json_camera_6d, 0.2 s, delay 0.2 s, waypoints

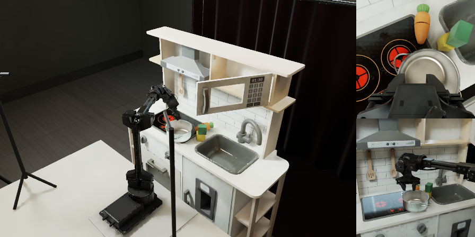R -7 -14 1363, 44 71 54, 32 44 -84, 30. Camera 870, -1 -85 -53
{"arm": {"position": [-0.007, -0.014, 1.363], "rotation": [0.840, -0.542, 0.030, 0.316, 0.444, -0.838], "gripper": 0.030}}

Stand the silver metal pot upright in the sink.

{"arm": {"position": [-0.022, -0.009, 1.378], "rotation": [0.800, -0.580, 0.154, 0.444, 0.399, -0.802], "gripper": 0.030}}
